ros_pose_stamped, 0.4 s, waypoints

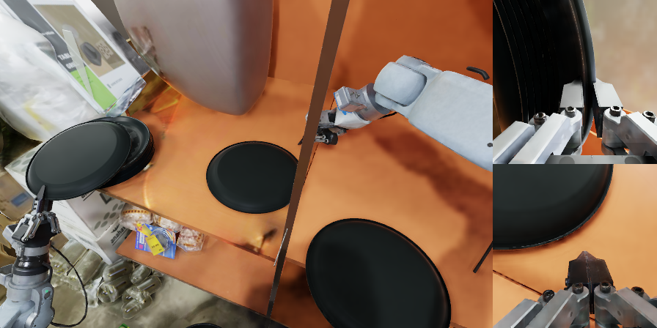R 618 -261 37, 44 41 -80, 88 -6 46, 0. L 576 379 52, 62 -33 71, -60 39 70, 8. Camera 103 10 515, 69 -15 -71, -22 -98 0
right_pose: {position: {x: 0.6184, y: -0.2614, z: 0.0372}, orientation: {x: 0.655, y: 0.685, z: 0.318, w: 0.020}}
right_gripper: {position: 0.0000}
left_pose: {position: {x: 0.5759, y: 0.3790, z: 0.0519}, orientation: {x: 0.321, y: 0.205, z: 0.451, w: 0.807}}
left_gripper: {position: 0.0076}

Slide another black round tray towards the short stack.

right_pose: {position: {x: 0.6286, y: -0.2615, z: 0.0415}, orientation: {x: 0.653, y: 0.683, z: 0.325, w: 0.025}}
left_pose: {position: {x: 0.5769, y: 0.3786, z: 0.0477}, orientation: {x: 0.325, y: 0.209, z: 0.449, w: 0.806}}
left_gripper: {position: 0.0000}
